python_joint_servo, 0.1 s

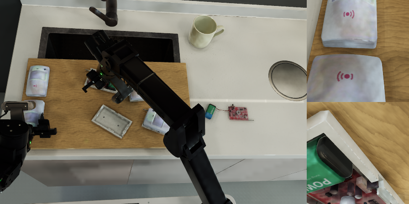R joints 36 140 135 -64 0 173, 443 42 47, 26 24 -94, -69 72 -1, 24. L joints -20 62 21 5 -16 -11, 307 240 43, 82 -1 -58, -1 -100 1, 59. Camera -5 -6 862, 40 -14 -91, -5 -99 12
right.servo_j([0.626, 2.438, 2.363, -1.119, 0.004, 3.027])
right.gripper.move(0.024)
left.servo_j([-0.341, 1.086, 0.367, 0.094, -0.278, -0.201])
left.gripper.move(0.059)

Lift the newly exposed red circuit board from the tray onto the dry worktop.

right.servo_j([0.623, 2.460, 2.389, -1.143, 0.001, 3.023])
left.servo_j([-0.342, 1.112, 0.341, 0.141, -0.278, -0.190])
left.gripper.move(0.044)
